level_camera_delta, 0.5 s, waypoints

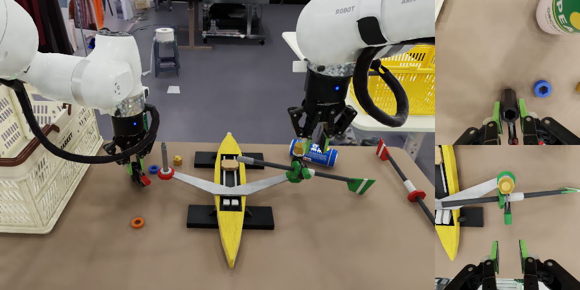R 211 390 579, 0 100 -1, 100 0 8, 33. L -211 539 690, -1 100 -1, 78 1 62, 26. Camera 585, 1 56 83, 100 -2 0

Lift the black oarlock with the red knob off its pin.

R501500499500500500499 L502504502501499500516
